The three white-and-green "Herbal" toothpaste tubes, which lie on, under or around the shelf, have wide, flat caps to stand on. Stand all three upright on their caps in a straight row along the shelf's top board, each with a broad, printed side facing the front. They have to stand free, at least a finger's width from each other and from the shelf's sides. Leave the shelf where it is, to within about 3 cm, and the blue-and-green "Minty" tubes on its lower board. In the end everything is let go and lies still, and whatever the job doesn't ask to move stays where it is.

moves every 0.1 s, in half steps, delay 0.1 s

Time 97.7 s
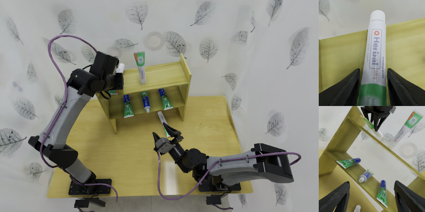C555 R491666342439479577568436536059 L447644387509570570600494494037

R487450500549456495500 L528476416493500458490
R499452498544460495500 L531474404490500455490
R506454500540466494500 L534478401485500452490
R507462496532472496500 L530484422484500461490
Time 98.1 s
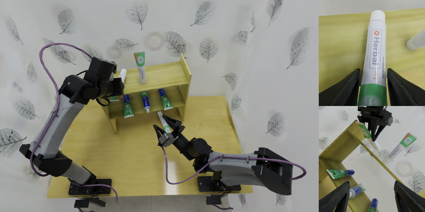C555 R493659347429467562561427530059 L452642374523570567597475493037

R510466499526478496500 L538488425479500460490
R514468506522484497500 L543488424474502458490
R514470506516490499500 L537488436479502465490
R512468505515494502500 L541482435477504461490
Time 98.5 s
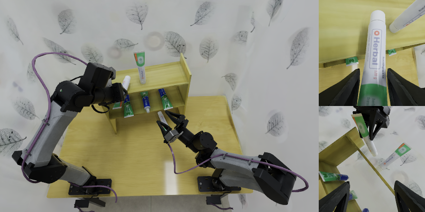C555 R496657350425463555557422526059 L458641364537572559590457495037

R509466503513494502500 L546476433474504458490
R508468504511496503500 L564474436469506453490
R506470505508498504500 L573474439466508450490
R501474497506498505500 L577476453466508450490
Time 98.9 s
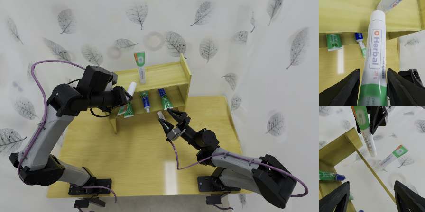C555 R497655350423462551556421525059 L465640355551571549581441500037

R502476499506500505500 L584478466466506450490
R503478501506500505500 L567480481475506460490
R503478501506500505500 L565492488475506466490
R503482501 L562498491476506470490
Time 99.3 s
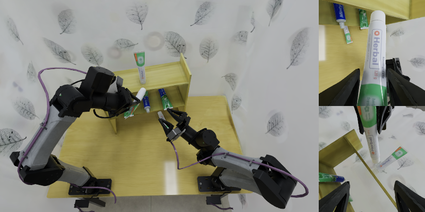C555 R497654350423461550556421524059 L473639351564567537569428509037

R503488503 L563502493477504472490
R501496504 L551500497482504476490
L545496496487504479490
L539494498490504482490
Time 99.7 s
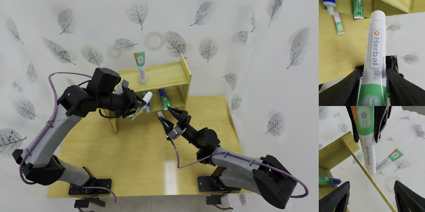C555 R497652350424459550557421523059 L479642350570565530563424517037

L537496497491504484490
L534496496491504486490
L530496497492504488490
L530498495493506490490
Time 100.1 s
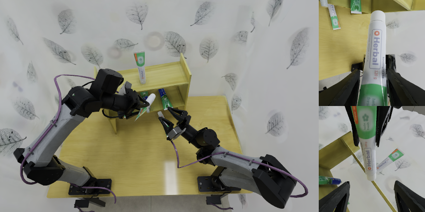C555 R497652350424459550557421523059 L481644349572564527561423520037

L530500497493506490490
L528500496493504492490
L524498497495504491490
L520492498498504492490
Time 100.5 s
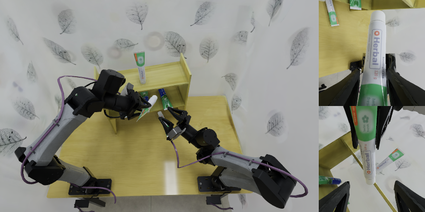C555 R497652350424459550557421523059 L483645349573564524560423522037

L518490498500504492490
L516488499500504492490
L516488499500504494490
L515490500500502494490
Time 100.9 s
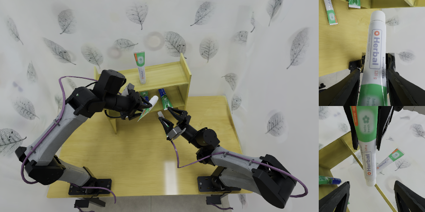C555 R497652350424459550557421523059 L484645349574563523558422522037

L510492499
L506492500
L502494499
hold
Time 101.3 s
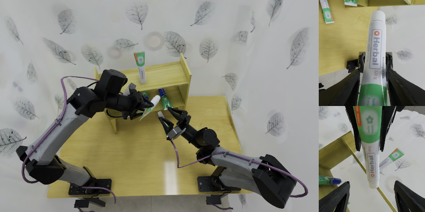C555 R497652350424459550557421523059 L485644349576561523557421522037

hold
hold
R482490516504504499500
R468482531508508500500
R465476534510510499500
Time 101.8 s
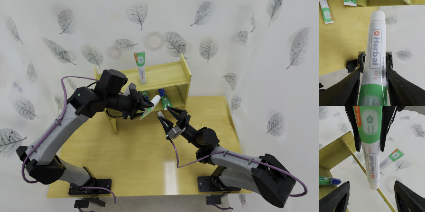C555 R495651352424458550558421521059 L486644349576561523557421522037

R469480528508510500500
R478476515507506502500
R478474511507504502500
R479482513
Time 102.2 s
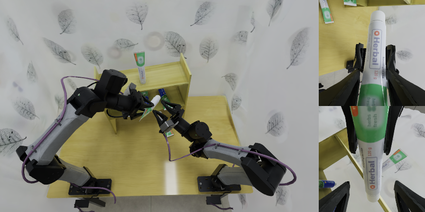C555 R490648358425458551558420518059 L486644349576561523557421522037

R483492507
R485496505
R485498505
R481498508
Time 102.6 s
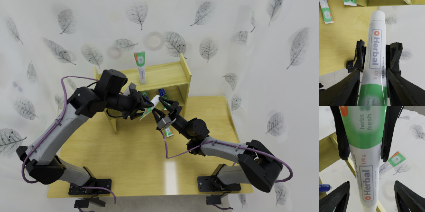C555 R488646359426457551558420517059 L486644349576561523557421522037

R481498508
R483500507
R489502504
R490506501
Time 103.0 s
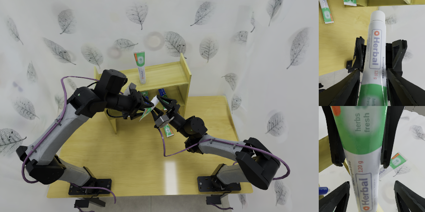C555 R486645360426456551559421516059 L486644349576561523557421522037

R492510500
R492512500
R494510500
R494510500
R494510500
R496508501
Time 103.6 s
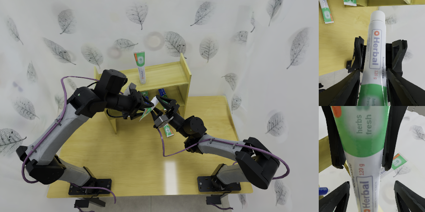C555 R485645360426457551558420516059 L486644349576561523557421522037

R499506503
hold
hold
hold
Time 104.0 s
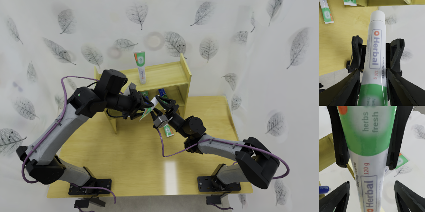C555 R485646360426458552557420516059 L486644349576561523557421522037

hold
R500500500500500500492
R500500500500500500492
R500500500500500500484
R500500500500500500484
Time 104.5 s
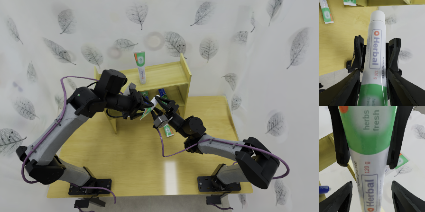C555 R485646360426458552557420516046 L485644349576561523557421522037

R500500500500500500484
R500500500500500500484
R500500500501500502484
R500498500501500502484
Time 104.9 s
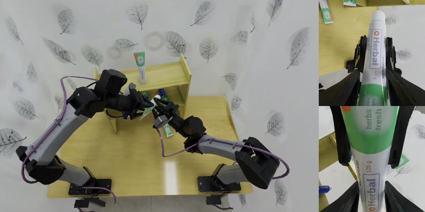C555 R485646360426458552557420517032 L485644349576561523557421522037

R502498499501500502492
R502498499500500500492
R502498499500500500492
hold
